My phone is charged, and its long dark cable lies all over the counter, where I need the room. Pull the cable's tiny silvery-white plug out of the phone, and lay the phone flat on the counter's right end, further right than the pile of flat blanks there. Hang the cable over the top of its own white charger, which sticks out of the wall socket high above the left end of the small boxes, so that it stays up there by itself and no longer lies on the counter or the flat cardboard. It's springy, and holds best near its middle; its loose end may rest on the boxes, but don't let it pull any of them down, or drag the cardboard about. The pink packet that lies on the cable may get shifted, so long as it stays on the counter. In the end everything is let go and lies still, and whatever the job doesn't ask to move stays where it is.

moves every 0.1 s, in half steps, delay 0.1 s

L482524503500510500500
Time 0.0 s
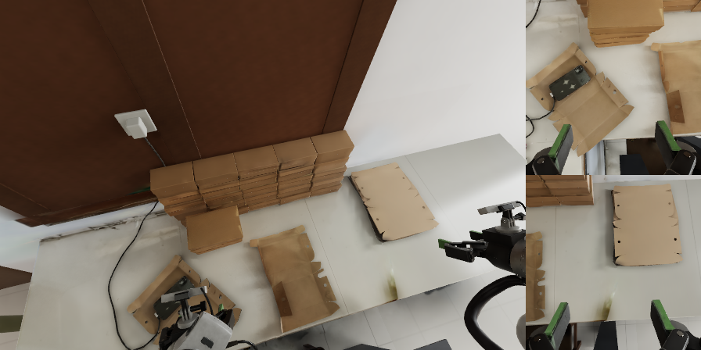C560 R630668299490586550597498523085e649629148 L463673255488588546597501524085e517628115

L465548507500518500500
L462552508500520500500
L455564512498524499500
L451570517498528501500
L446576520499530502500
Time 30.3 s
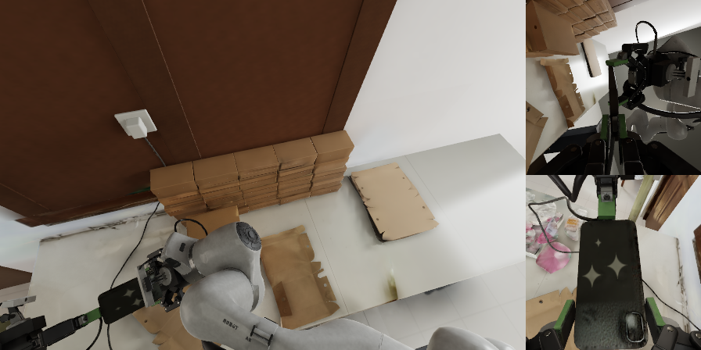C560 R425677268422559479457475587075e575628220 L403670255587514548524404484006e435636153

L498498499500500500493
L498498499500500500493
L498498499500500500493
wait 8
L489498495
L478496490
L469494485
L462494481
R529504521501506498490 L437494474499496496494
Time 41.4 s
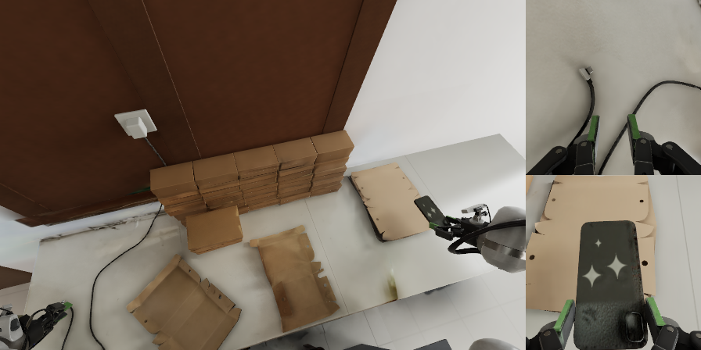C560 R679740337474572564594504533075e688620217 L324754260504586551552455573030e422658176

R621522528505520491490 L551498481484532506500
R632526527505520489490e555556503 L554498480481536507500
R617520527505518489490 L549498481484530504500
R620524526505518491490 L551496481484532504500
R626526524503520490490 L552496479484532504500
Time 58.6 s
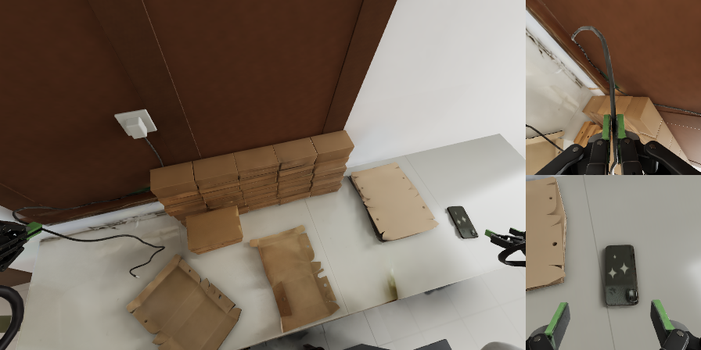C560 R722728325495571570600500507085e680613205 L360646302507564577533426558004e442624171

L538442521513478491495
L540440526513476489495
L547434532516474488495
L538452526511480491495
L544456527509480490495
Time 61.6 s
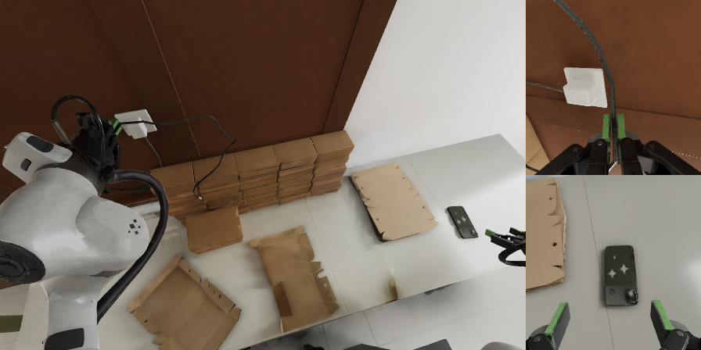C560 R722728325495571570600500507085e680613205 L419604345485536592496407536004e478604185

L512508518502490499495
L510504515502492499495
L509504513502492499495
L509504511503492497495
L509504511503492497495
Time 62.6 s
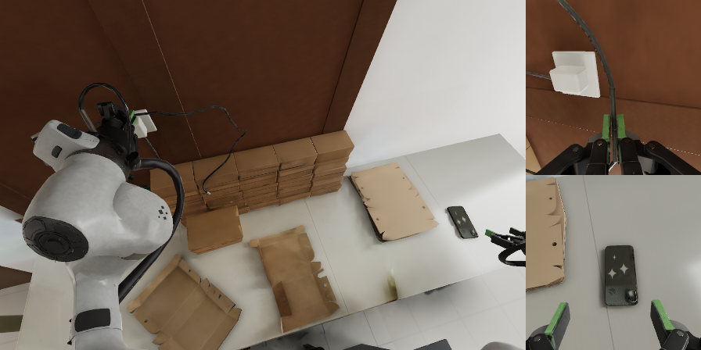C560 R722728325495571570600500507085e680613205 L425603350483535592494406535004e483604190

L492508498
L494510498
L494510498
L494512498
L496512499
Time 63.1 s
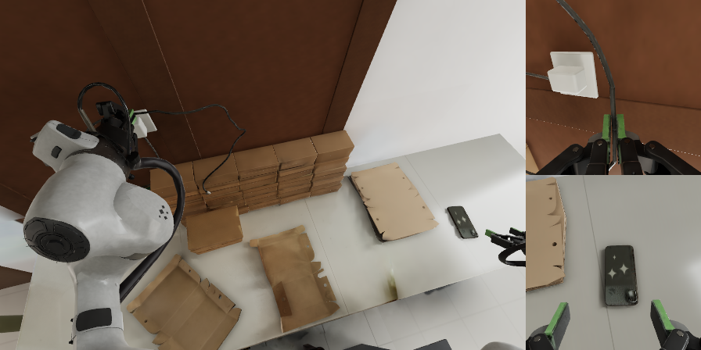C560 R722728325495571570600500507085e680613205 L424603350482534592493406533004e484603190

L496512499
L496508499
L496504499
hold
hold
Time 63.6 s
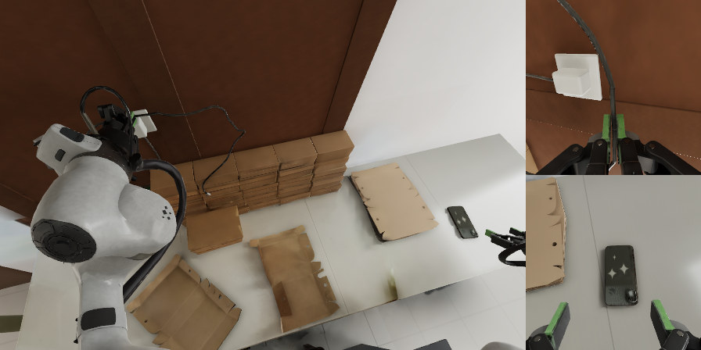C560 R722728325495571570600500507085e680613205 L424604350480535592492406534004e484603191

hold
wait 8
L505502518
L507508527
L514514554
L514512552
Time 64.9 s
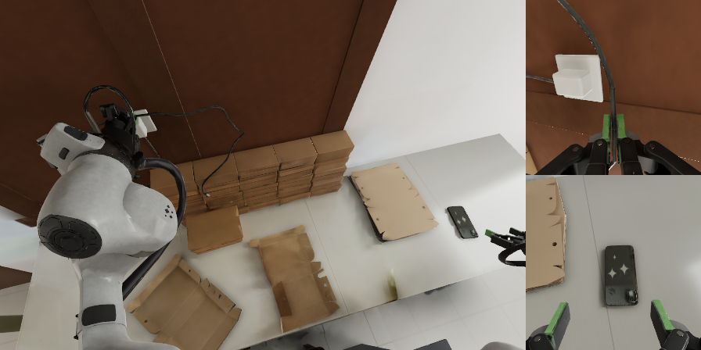C560 R722728325495571570600500507085e680613205 L424606353479535591493406534004e483604193

L513520564
L508524567
L504520559
L500522550
L497522539
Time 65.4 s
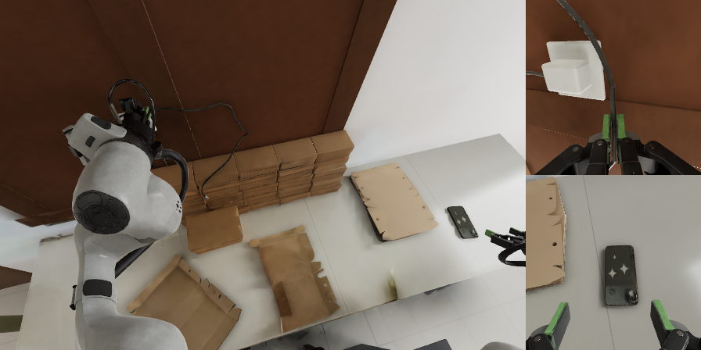C560 R722728325495571570600500507085e680613205 L428611362480536591492407535004e478607198

L493512525
L491512518
L490510512
L491512510
L491510508
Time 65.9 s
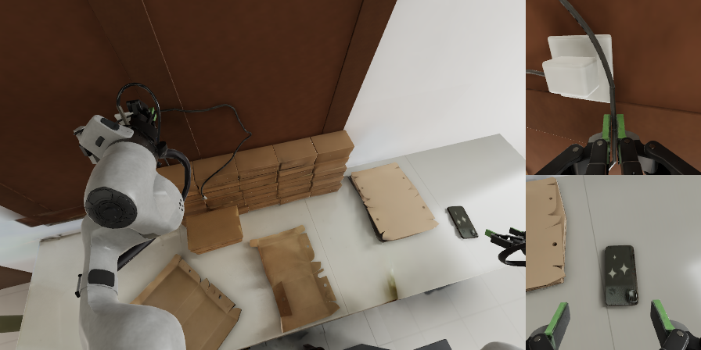C560 R722728325495571570600500507085e680614205 L428615365481535591492407535004e476609200

L492512506
L493514504
L495518503
L495520503
L495516503
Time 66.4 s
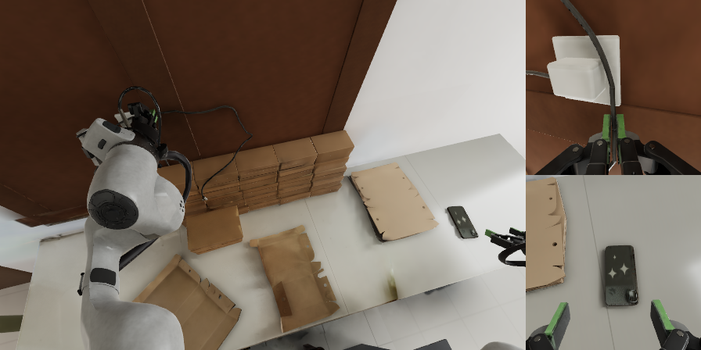C560 R722728325495571570600500507085e680614205 L428618365481535592491406534004e475609201

L493510502
L493508502
L493506502
L493506502
L493506502
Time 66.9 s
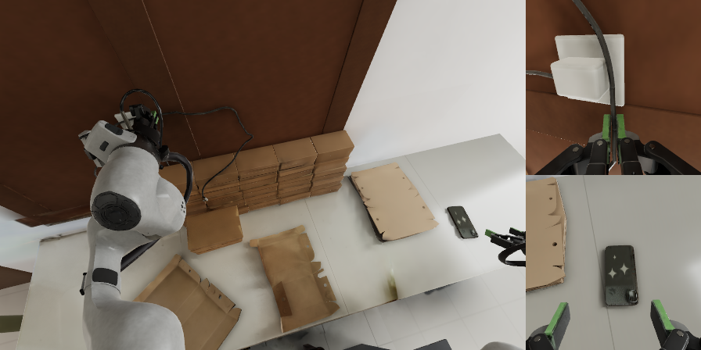C560 R722728325495571570600500507085e680614205 L428618365481535592492406534004e474609201

L493506502
L496504501
L496504501
hold
hold
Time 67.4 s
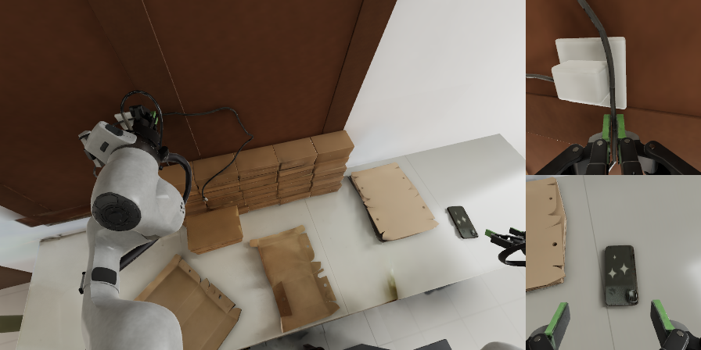C560 R722728325495571570600500507085e680614205 L427619366481534592493406534004e474609201

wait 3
L499504498
L499508496
L499512496500500500514
L500514494499500502511
L502516492499500502522
L503512490499500502514
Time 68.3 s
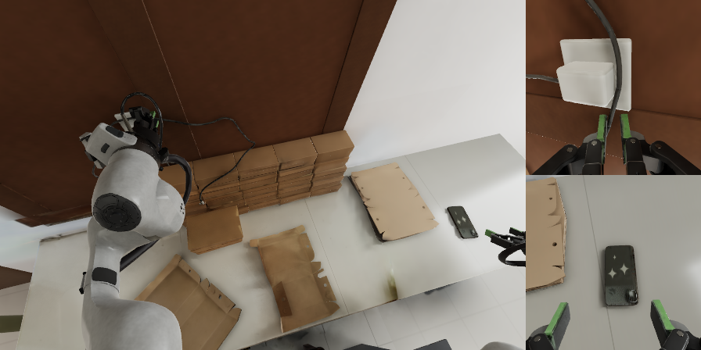C560 R722728325495571570600500507085e680614205 L427621366481535592492406534017e473610201

L505506489499500502520
L507502490499500502511
L509498484501500502512
L510496480
L516494451
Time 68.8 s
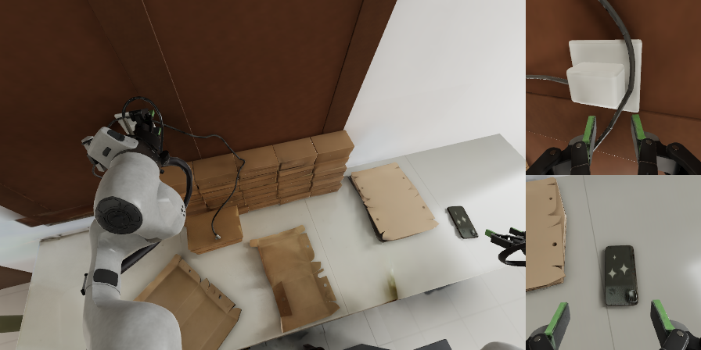C560 R722728325495571570600500507085e680614205 L427623365481535592491406534040e473609199

L520494429
L518498430496500505500
L514510444493498509500
L513510446493498510500
L513510456493500509500
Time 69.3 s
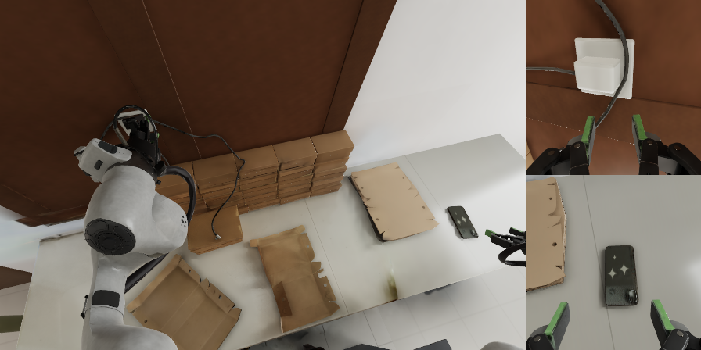C560 R722728325495571570600500507085e680614205 L429619356482533593489406531040e475606191

L510500444493500509500
L507506454493498509500
L508504444491500508500
L505492424491500508500
L504478405490502506500
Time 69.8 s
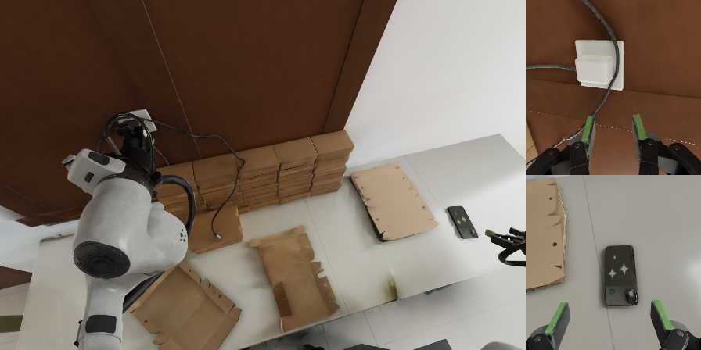C560 R722728325495571570600500507085e680614205 L429613346480531593491405530040e478604181

L503474403491502502500
L503476407492504500500
L512498437492504500500
L518522466490504497500
L520540489488504497500
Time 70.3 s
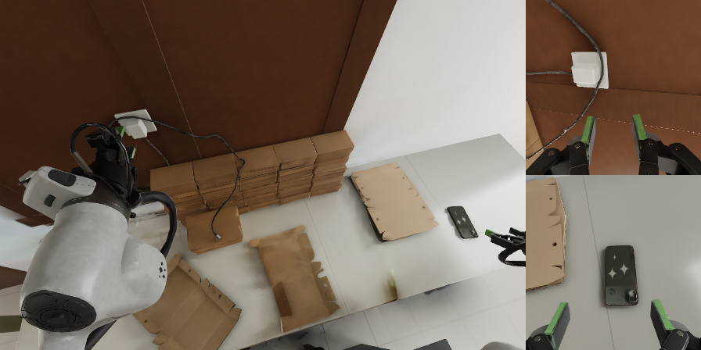C560 R722728325495571570600500507085e680614205 L427601331479530593493404529040e479603169

L520548504488504499500
L517548507488502499500
L515544506488502499500
L509536505492500500500
L501522502
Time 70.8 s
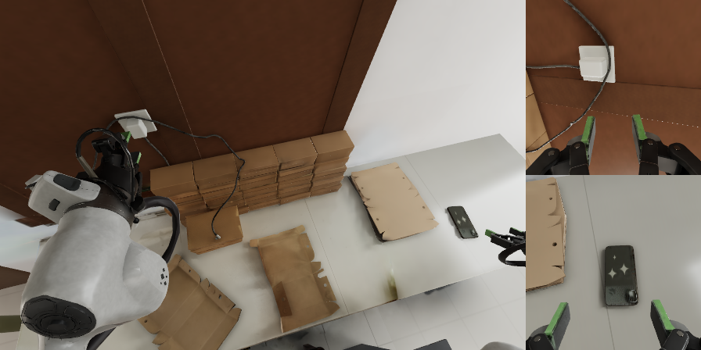C560 R722728325495571570600500507085e680614205 L430606331481533592492406533040e479603167

L495512503
L495504503
hold
L499496502
L499494502
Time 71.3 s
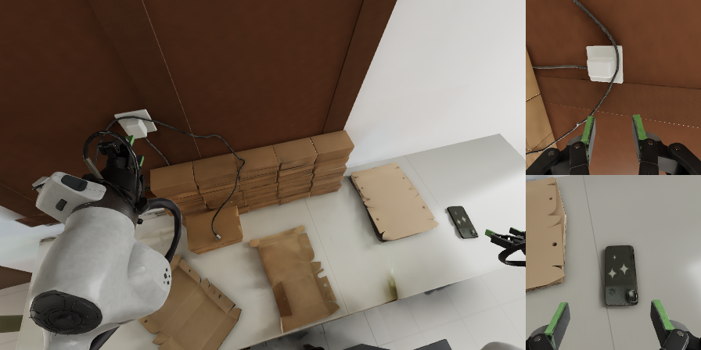C560 R722728325495571570600500507085e680614205 L429608331480535592492406534040e480603167

L499494502
L498494501
L498494501
L498494501
L498496501
L499496502
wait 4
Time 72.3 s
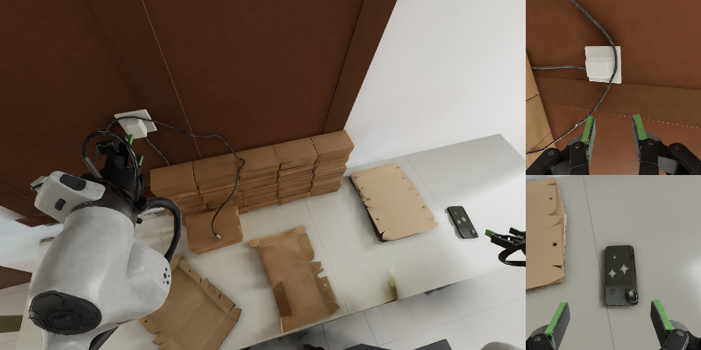C560 R722728325495571570600500507085e680614205 L429607331480534592492406534040e480603168

hold
hold
hold
hold
hold
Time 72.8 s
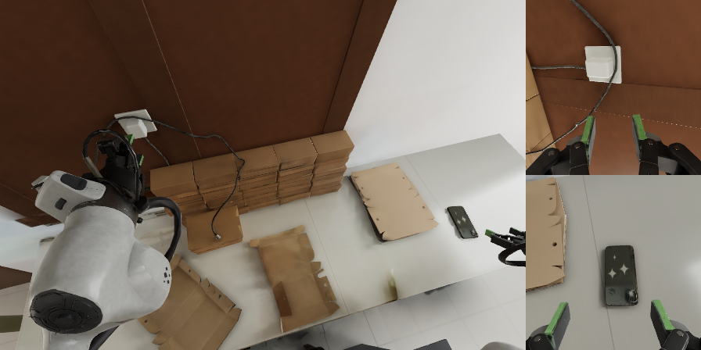C560 R722728325495571570600500507085e680614205 L429608331480535592492406534040e480603168

hold
hold
hold
hold
hold
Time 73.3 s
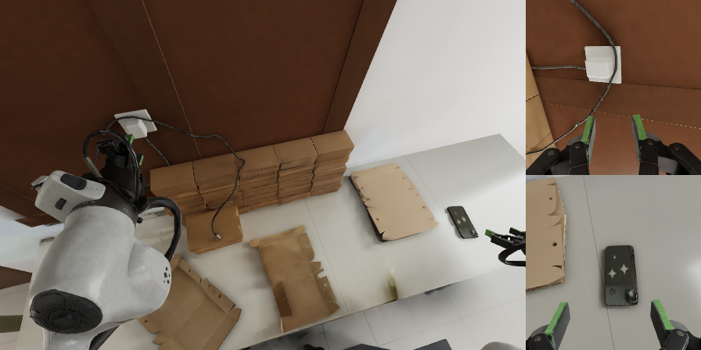C560 R722728325495571570600500507085e680614205 L429608331480535592492406534040e480603168

done
